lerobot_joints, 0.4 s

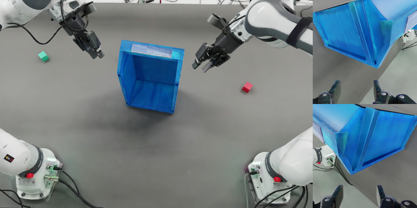R joints 41 -21 -11 -135 40 111 1, 301 -167 386, -30 59 -75, 17 -74 -66, 52. L joints -29 -8 10 -121 -38 94 22, 358 223 373, -44 -51 -74, -36 -66 66, 51. Camera -188 -18 1174, 40 1 -92, 2 -100 0
{"right_j1.pos": 41.1, "right_j2.pos": -21.4, "right_j3.pos": -10.6, "right_j4.pos": -134.7, "right_j5.pos": 40.4, "right_j6.pos": 111.5, "right_j7.pos": 0.6, "right_grip.pos": 61, "left_j1.pos": -29.0, "left_j2.pos": -7.5, "left_j3.pos": 10.2, "left_j4.pos": -121.0, "left_j5.pos": -37.9, "left_j6.pos": 94.2, "left_j7.pos": 22.3, "left_grip.pos": 60}

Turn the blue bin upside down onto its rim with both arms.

{"right_j1.pos": 40.8, "right_j2.pos": 3.9, "right_j3.pos": -23.2, "right_j4.pos": -118.5, "right_j5.pos": 54.1, "right_j6.pos": 88.5, "right_j7.pos": -26.9, "right_grip.pos": 61, "left_j1.pos": -21.9, "left_j2.pos": 23.0, "left_j3.pos": 12.3, "left_j4.pos": -94.6, "left_j5.pos": -50.4, "left_j6.pos": 69.9, "left_j7.pos": 39.0, "left_grip.pos": 60}
